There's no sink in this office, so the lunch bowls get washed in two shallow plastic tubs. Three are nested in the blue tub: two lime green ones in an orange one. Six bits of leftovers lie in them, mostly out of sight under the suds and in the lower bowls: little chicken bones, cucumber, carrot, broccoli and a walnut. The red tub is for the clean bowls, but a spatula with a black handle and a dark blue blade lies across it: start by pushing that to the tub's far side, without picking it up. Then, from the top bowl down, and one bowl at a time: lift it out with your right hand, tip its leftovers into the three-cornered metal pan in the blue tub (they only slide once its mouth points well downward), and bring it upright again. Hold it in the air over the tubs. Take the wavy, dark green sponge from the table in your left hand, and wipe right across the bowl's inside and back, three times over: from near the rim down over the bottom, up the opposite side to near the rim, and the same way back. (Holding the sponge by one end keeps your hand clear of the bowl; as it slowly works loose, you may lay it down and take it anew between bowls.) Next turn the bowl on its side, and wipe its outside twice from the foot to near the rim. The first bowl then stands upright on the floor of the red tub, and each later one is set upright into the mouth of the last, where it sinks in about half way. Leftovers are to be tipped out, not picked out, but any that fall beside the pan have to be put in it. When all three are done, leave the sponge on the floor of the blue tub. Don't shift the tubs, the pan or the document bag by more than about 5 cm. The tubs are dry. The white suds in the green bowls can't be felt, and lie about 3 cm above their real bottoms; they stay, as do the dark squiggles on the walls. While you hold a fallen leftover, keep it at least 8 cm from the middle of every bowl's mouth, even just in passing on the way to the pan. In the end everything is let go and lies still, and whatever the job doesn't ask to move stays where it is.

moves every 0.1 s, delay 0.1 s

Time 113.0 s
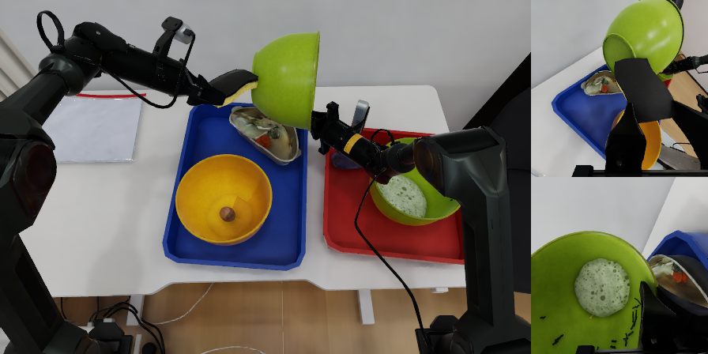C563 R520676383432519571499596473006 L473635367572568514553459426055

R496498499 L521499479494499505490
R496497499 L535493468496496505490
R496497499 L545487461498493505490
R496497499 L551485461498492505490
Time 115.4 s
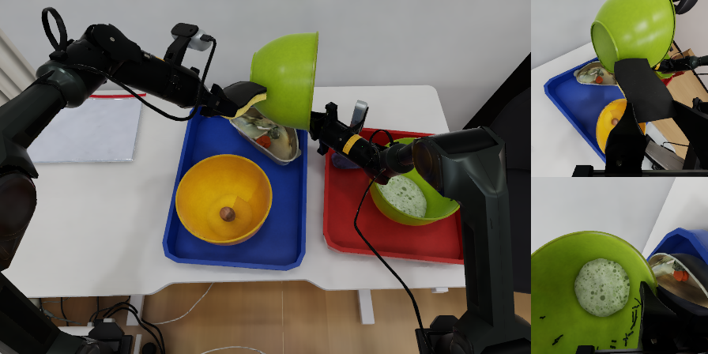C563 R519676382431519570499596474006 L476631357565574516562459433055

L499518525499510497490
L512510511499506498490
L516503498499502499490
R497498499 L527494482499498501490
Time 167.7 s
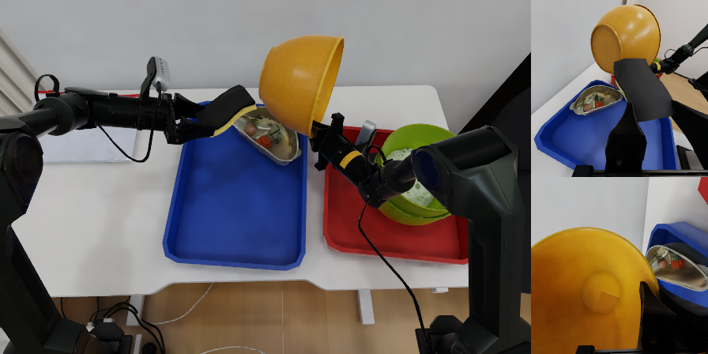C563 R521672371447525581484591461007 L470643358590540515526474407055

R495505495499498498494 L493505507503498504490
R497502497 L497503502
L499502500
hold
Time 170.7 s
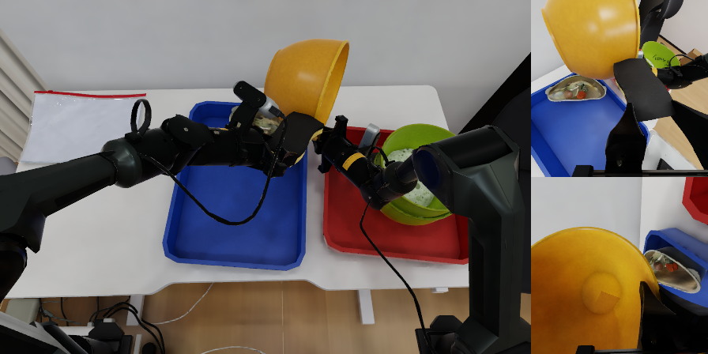C563 R523674371448527581484590459007 L505637335567566534561477424055

R494500498 L464496494501506499490
R504501502 L457498509501507498490
R511502505498504501494 L448502530501510497490
R512503505498505501494 L441505543501512497490
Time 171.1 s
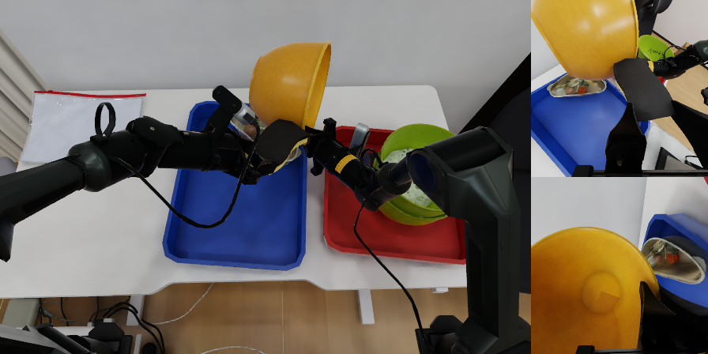C563 R518673368443526578489591461007 L494637334570566528554476419055

R510503504498504501494 L444508554501515496490
R507502502498503501494 L449509556501518496490
R506502502498502501494 L469509547500517497490
R505502501 L486507538499515497490
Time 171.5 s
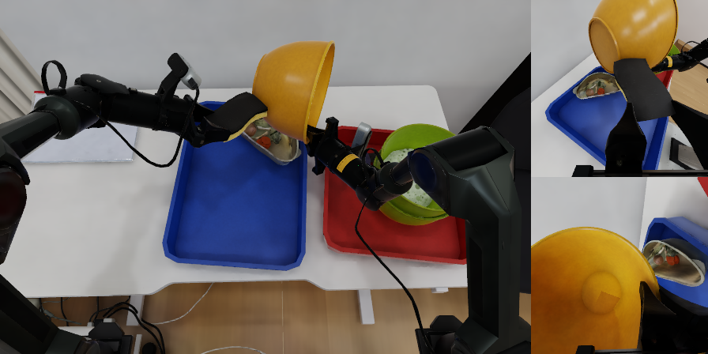C563 R519673369444526579488591461007 L475640354576562520543476413055

R503502501 L505505524499510498490
R501502500 L515504516498507498490
L518500498498502499490
R498501498 L521497484498499499490
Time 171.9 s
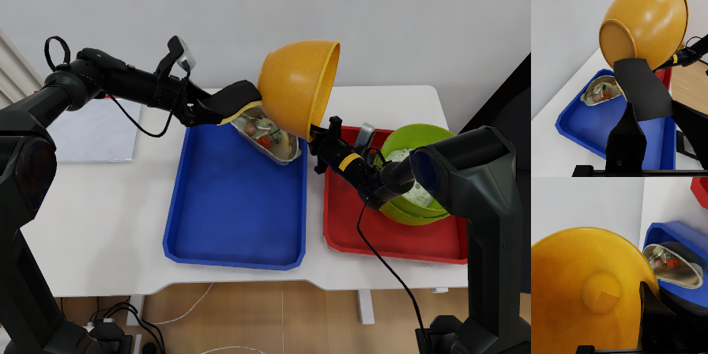C563 R521673370446527580486590460007 L474642364578561512533476409055

R496500498 L529494467498495500490
R496500498 L538490456499492500490
R496500498 L547487452500490500490
R496500498 L550485453500488500490
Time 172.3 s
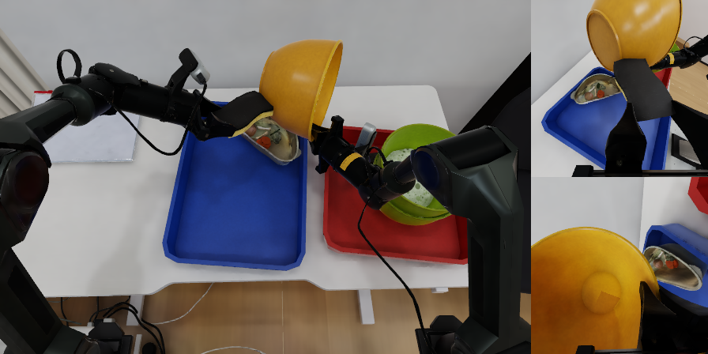C563 R522673370447527580485590460007 L481642354575564516540475412055

R496500498 L554486457500487500490
R495500497 L556486460499487500490
R495500497 L556486464499490499490
R493500496 L556486466499493498490
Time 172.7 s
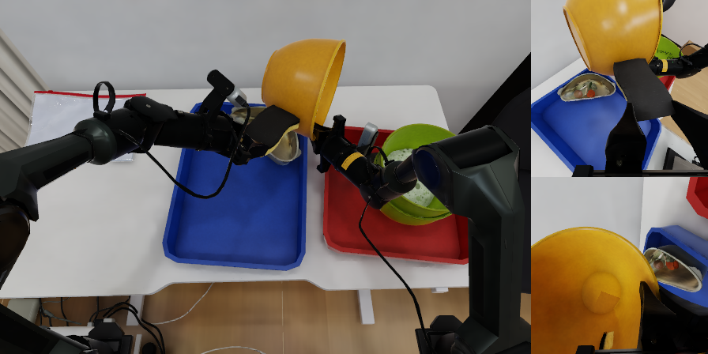C563 R523673371448527581484590459007 L495640342569567529555477420055

R492500496501497498494 L545487473500497498490
R491500495501497498494 L534488480
R490500495501497498494 L521490488502502499490
R493500496501498498494 L512490496503501499490
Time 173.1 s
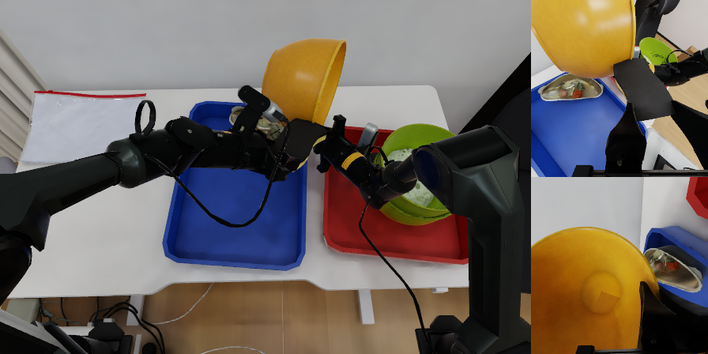C563 R523673371448527581484590460007 L507639334568567530559475424055

R496500498 L508490500503501498490
R497500498 L507490501504501498490
R496500498 L507490501504501499490
R496500498 L506490501504501499490
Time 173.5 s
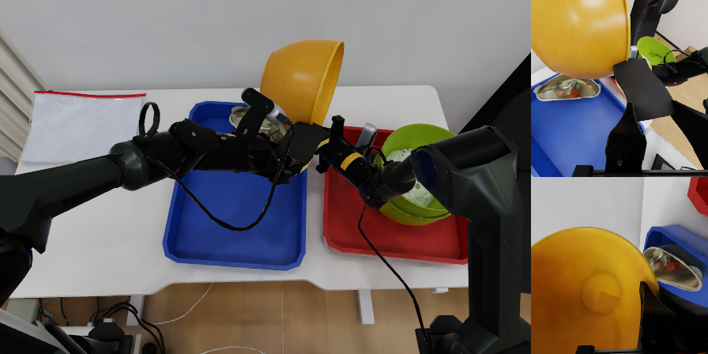C563 R522673371447527581485590460007 L508639333568567530559474424055

R496500498 L506490501504501499490
R497500498 L506490501504501499490
R497500498 L503488495504501499490
R497500498 L500487488504501499490
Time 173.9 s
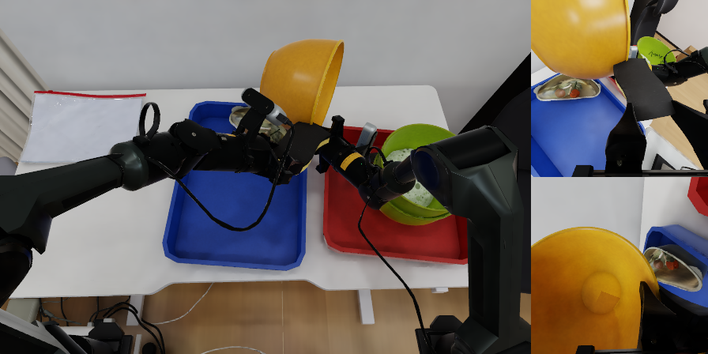C563 R522673371447527581485590460007 L508639333568567530559474424055

R497498498 L495486478503501499490
R501497500498501500494 L491486473503500499490
R505489501493506500494 L488492478503497501490
R510483503488512499494 L486500484502495503490
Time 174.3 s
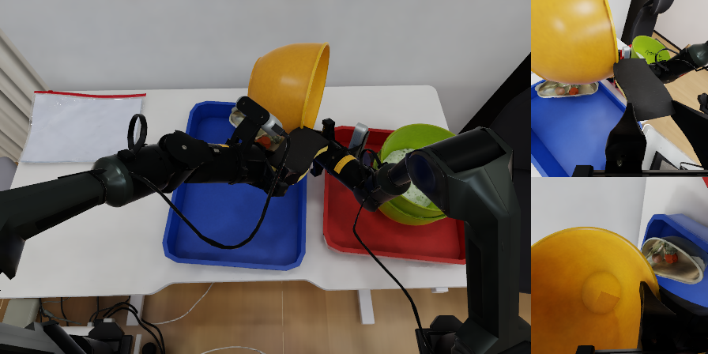C563 R516673367443528577491591460007 L506636326568567531558476422055

R522476500483515494494 L484508493502492505490
R534474496481517491494 L482512498502491506490
R549476489480516487494 L482515503503490506490
R559478484480515484494 L482516506503489506490
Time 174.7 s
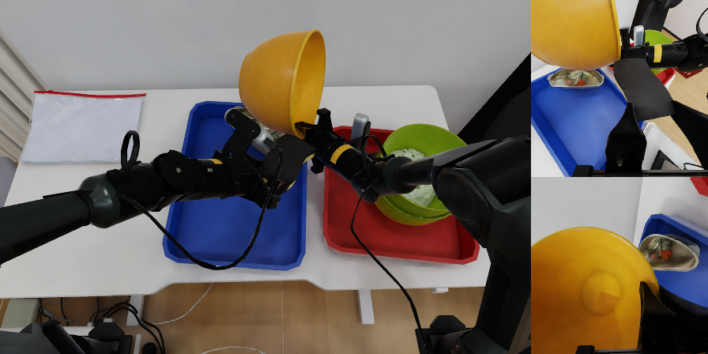C563 R519663363453547575502586448007 L499640323560571538567482428055

R568480478480514481494 L482516509504489505490
R576480475481514479494 L483517511505489505490
R582479471482513478494 L483520513506489504490
R584478467482512476494 L483523513505489504490
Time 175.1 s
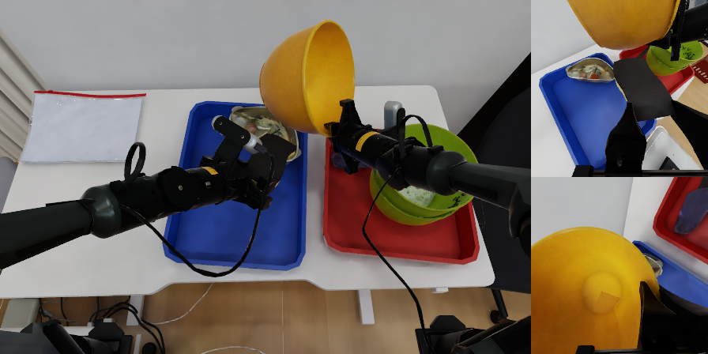C563 R535655355470566569518575436007 L494644326552572547575488435055

R586477463482512475494 L482524514505489502490
R588475461482512474494 L483525514506490501490
R588471460483513473494 L483525515506491499490
R587468459483513473494 L482525516506491498490
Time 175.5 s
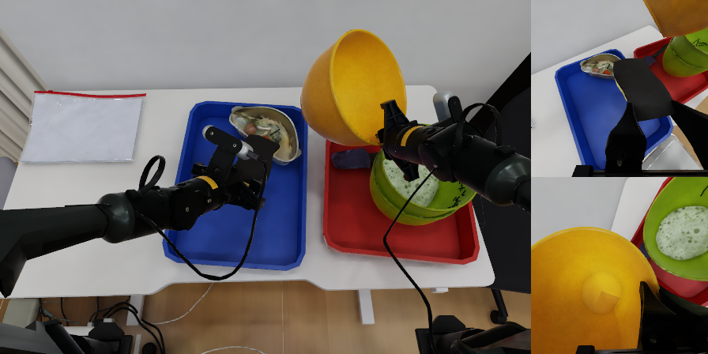C563 R561646342498582558539554425007 L488652329543571555582495443055

R587469456483513473494 L482526516505492496490
R587469454483514472494 L483528516505493495490
R581476455483514473494 L485533514505495494490
R575482456483514474494 L487537513504496493490
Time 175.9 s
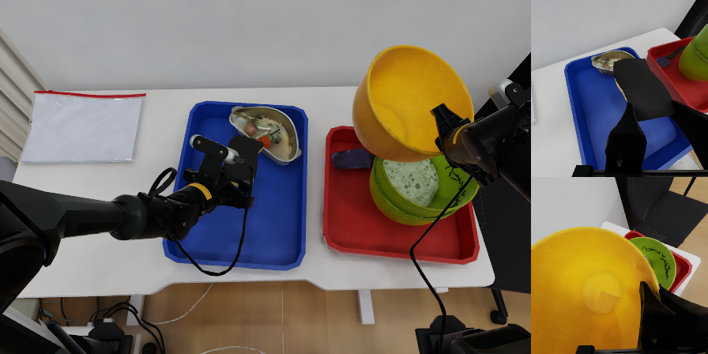C563 R587635330530585543551525417006 L481662334539568563587496451055

R556501466488513482494 L492539508503497494490
R539518475493513490494 L496540505502498495490
R523537483497512497494 L500543502502500497490
R514549490499512501494 L501546501
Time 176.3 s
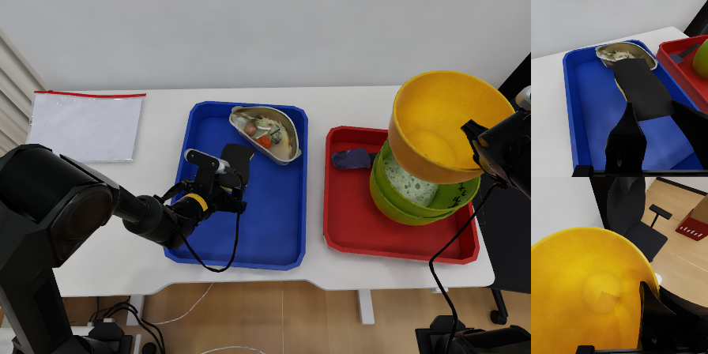C563 R603634321550580532552502415006 L477677337539565565589493454055

R510543493501511503494 L503535502502500498490
R509533494502511503494 L504522504503500497490
R510518494502511502494 L504508504503500497490
R510509493501511502494 L504500504502500497490
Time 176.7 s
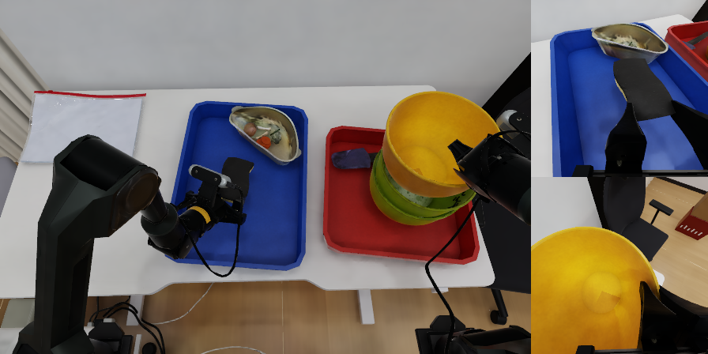C563 R603646321550580532552501415006 L477689336539566565588494454055

R510506492501511502494 L503497503502500497490
R510506492500511502494 L503497503
R510505492500511502494 L503497503
R509505491500511502494 L503497502
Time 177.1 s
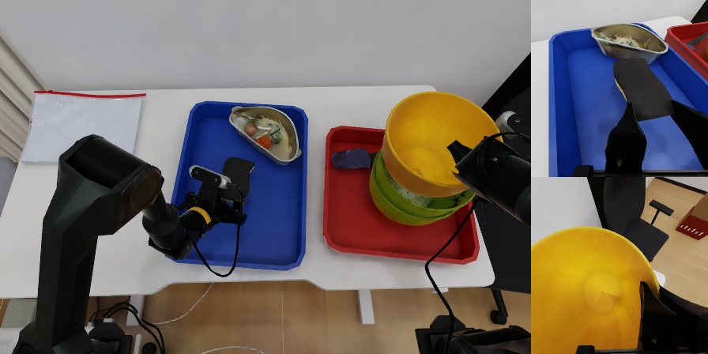C563 R604647321551580532552501414006 L477690336539565565588493454055

R508504492501510502494 L502498502
R506502494501507502494 L502498501
R504501495500505501494 L501499501
R502501496
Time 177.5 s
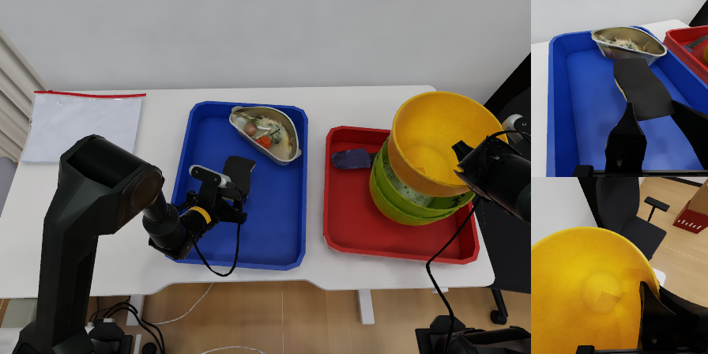C563 R605648320551581529545504411006 L477689337540563566588492454055

R501501498
hold
hold
hold
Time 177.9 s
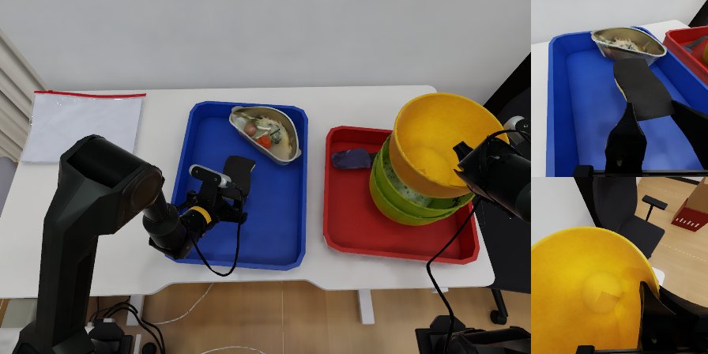C563 R605648319551581528544503410006 L477689337540563566588492454055

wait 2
R501506501
R501512501
R501518501
R501521503
R500518504
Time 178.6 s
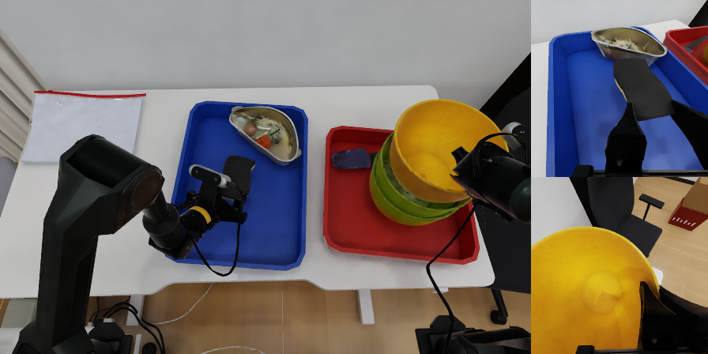C563 R606652318553581526542502409006 L477689337540563566588492454055

R499515504
R500509502500498500536
R499504503500498501536
R499503501500498501525
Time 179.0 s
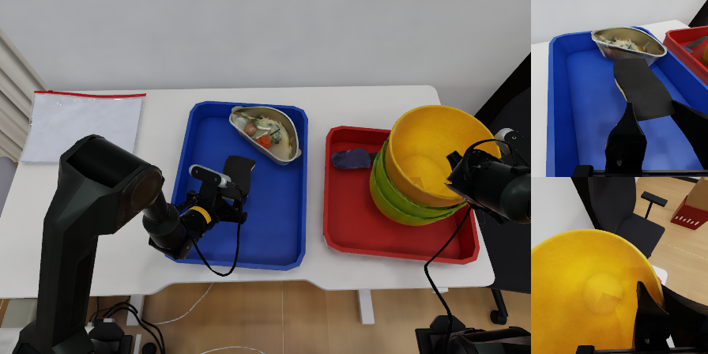C563 R606656319552581527542503409026 L477689337540563566588492454055

R499503501499498500507
R499502501
R499502501
R499502501
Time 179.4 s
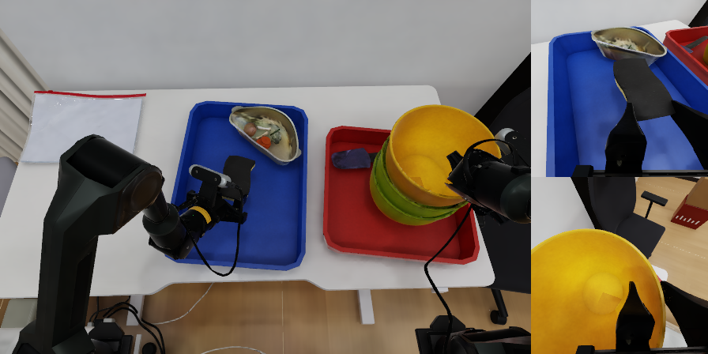C563 R606657319552581527542503409042 L477689337540563566588492454055

hold
R499495500 L500509500
R500489500 L500518500
R500472500 L500532500
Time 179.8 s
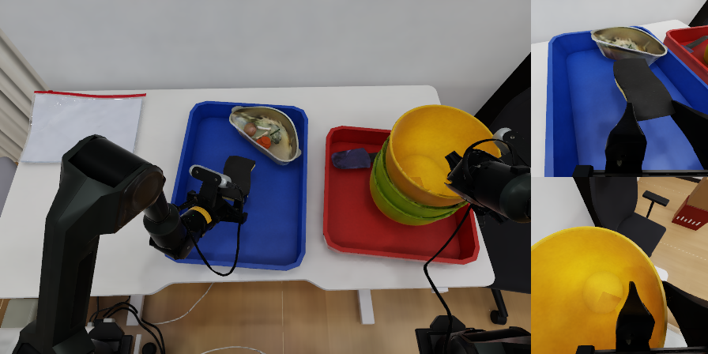C563 R606657319551581527544502410042 L478691337540563566588492454055

R501454500 L500541500
R501443490501502500519 L500537500
R501440480500502500519 L500528500
R501447472500502500518 L500514500
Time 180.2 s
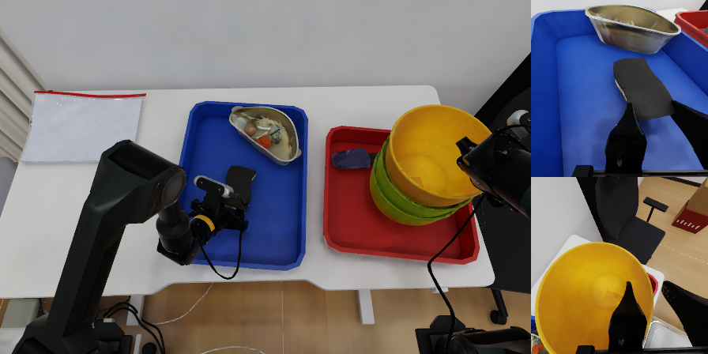C563 R606643319551581529545503411056 L478703337540564566588492454055

R500454470499502500510 L500506500
R499467475499501500505
R498477481
R498487490 L500501500500500500531
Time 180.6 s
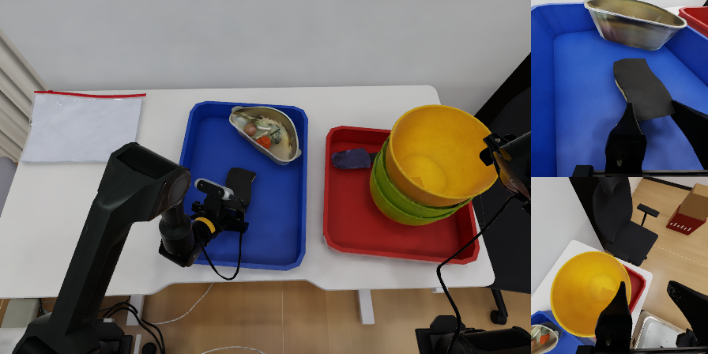C563 R607629311552581527544502410070 L477705337540563566588492454055

R498492495 L500501499500500500531
R498495498 L500501499500500500524
R497496498 L500500499500500500506
R497496498
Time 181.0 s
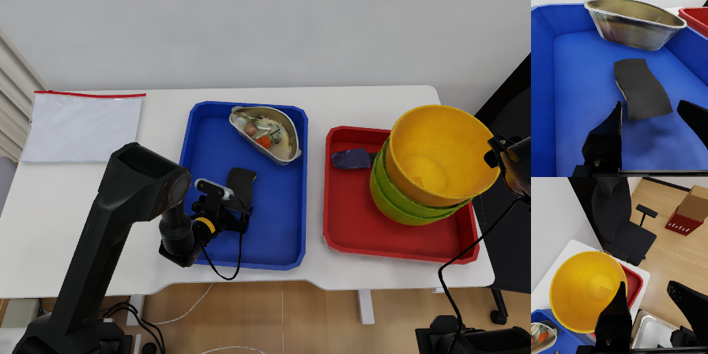C563 R607628310552581527544502410070 L477705337540563566588492454083

R497496499
R498496499
R499497499 L500493499
L500486499
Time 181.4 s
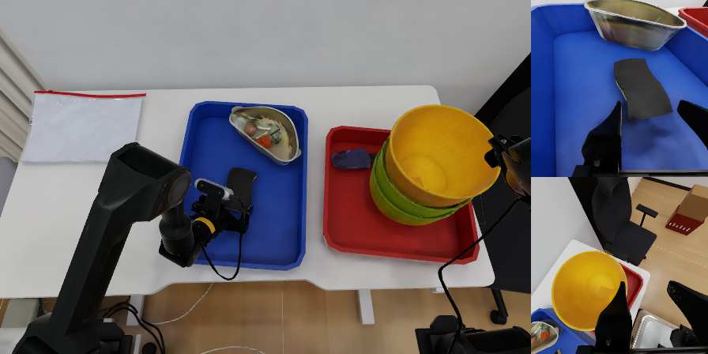C563 R606627309552581527544502410070 L477705337540563566588492454084

L499468498
L497455495
L491447484
L486445474
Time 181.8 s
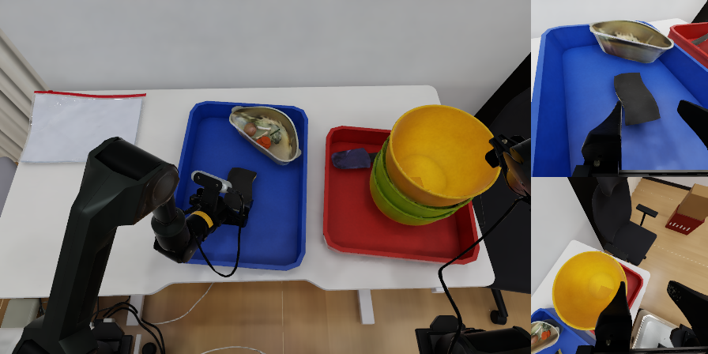C563 R606627309552581528544503410070 L477694338541561568588492453084

L484451470497500502500
L483457471497500502500
L487471478498500502500
L490481483
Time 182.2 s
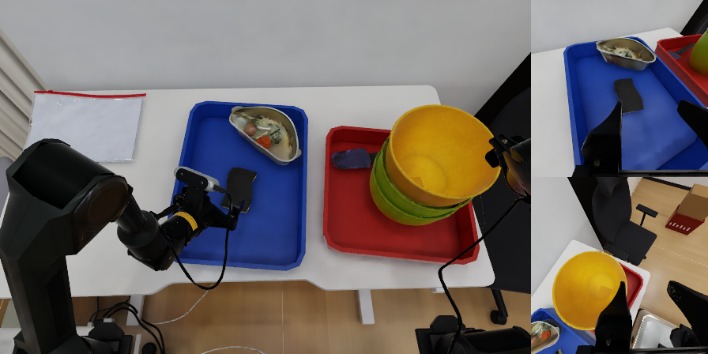C563 R606627309552581528544503410070 L473677330541562567588492453084

L494492489
L496498493
L498501495
L498501495
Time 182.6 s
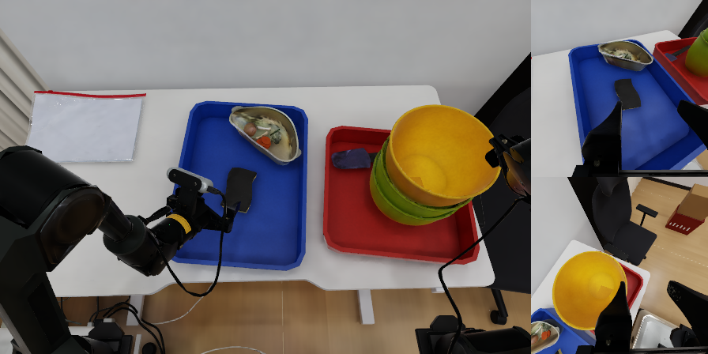C563 R606627309552581528544503410070 L472673327541562567588492454084

L498501496
L498501496
L498501496
L499501497
hold
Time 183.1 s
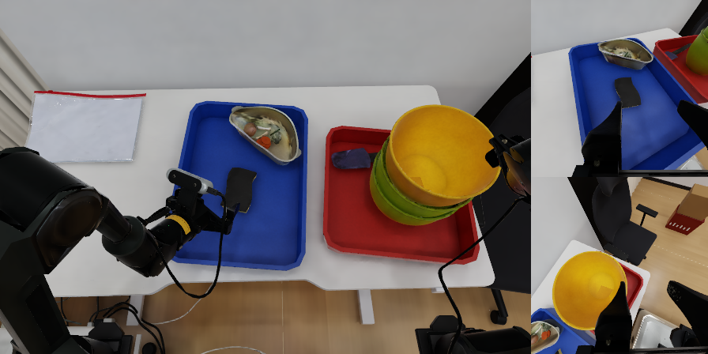C563 R606627309552581528544503410070 L471673326540563566588492454084

hold
hold
hold
hold
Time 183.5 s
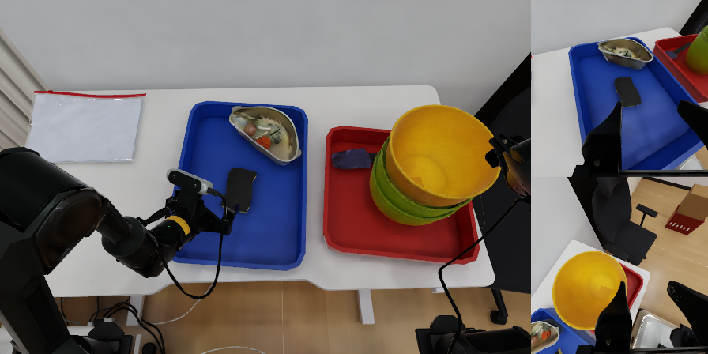C563 R606627309552581528544503410070 L471673326540563566588492453084

hold
hold
hold
hold
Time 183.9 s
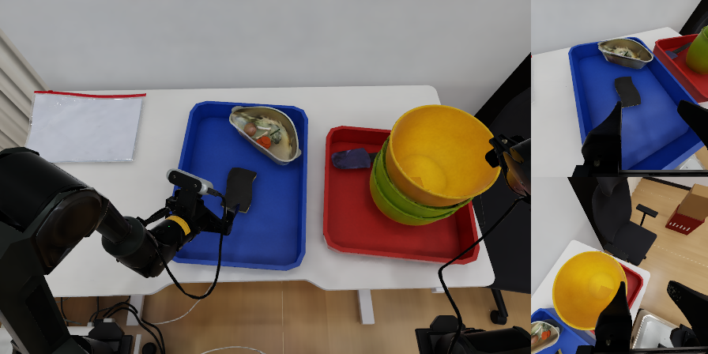C563 R606627309552581528544503410070 L471673326540563566588492453084

hold
hold
hold
hold
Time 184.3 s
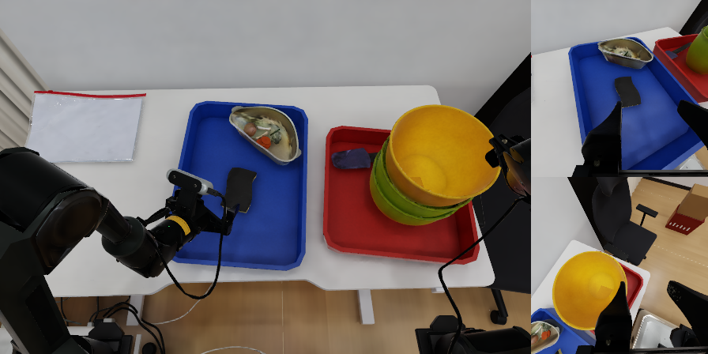C563 R606627309552581528544503410070 L471673326540563566588492453084

done
